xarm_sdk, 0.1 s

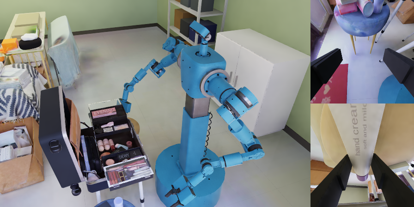R 429 -589 -77, 27 19 -94, -54 84 1, 34. L 331 409 14, 74 -1 -67, -2 -100 0, 72. Base. Camera 665 1197 1284, -25 -79 -56, -95 30 0
right.set_servo_cartesian([429.4, -588.8, -76.8, 179.3, 19.3, -147.3])
right.set_gripper_position(397)
left.set_servo_cartesian([331.3, 409.1, 14.1, -179.9, -47.6, -1.1])
left.set_gripper_position(850)
base.move(0.0, 0.0, 0.0)

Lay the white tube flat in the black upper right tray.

right.set_servo_cartesian([411.0, -581.3, -42.1, 179.3, 16.9, -151.0])
right.set_gripper_position(234)
left.set_servo_cartesian([331.4, 408.9, 14.1, -179.9, -47.6, -1.1])
